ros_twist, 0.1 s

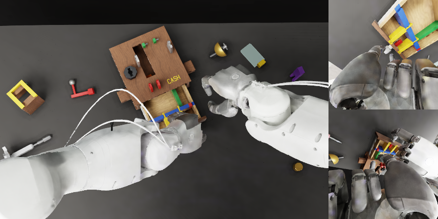R 487 -145 124, -1 22 -98, -100 -3 0, 15, tips -46 -80 192, -42 -100 191, -23 -75 100, -5 -78 94, 15 -85 83. L 407 -74 45, 26 8 -96, 33 -94 2, 26, tips -42 80 195, -40 114 195, -17 77 102, 2 78 96, 21 80 84. Camera 260 -6 1026, 23 -3 -97, -11 -99 0

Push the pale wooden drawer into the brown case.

right_twist: {linear: {x: 0.000, y: 0.000, z: 0.000}, angular: {x: 0.00, y: 0.00, z: 0.00}}
right_gripper: {position: 0.017}
right_thumb: {thumb_x: 0.000, thumb_y: 0.000, thumb_z: 0.000}
right_index: {index_x: 0.000, index_y: 0.000, index_z: 0.000}
right_middle: {middle_x: 0.000, middle_y: 0.000, middle_z: 0.000}
right_ring: {ring_x: 0.000, ring_y: 0.000, ring_z: 0.000}
right_little: {little_x: 0.000, little_y: 0.000, little_z: 0.000}
left_twist: {linear: {x: 0.003, y: -0.011, z: -0.012}, angular: {x: 0.00, y: -0.02, z: -0.02}}
left_gripper: {position: 0.028}
left_thumb: {thumb_x: 0.000, thumb_y: 0.000, thumb_z: 0.000}
left_index: {index_x: 0.000, index_y: 0.000, index_z: 0.000}
left_middle: {middle_x: 0.000, middle_y: 0.000, middle_z: 0.000}
left_ring: {ring_x: 0.000, ring_y: 0.000, ring_z: 0.000}
left_little: {little_x: 0.000, little_y: 0.000, little_z: 0.000}
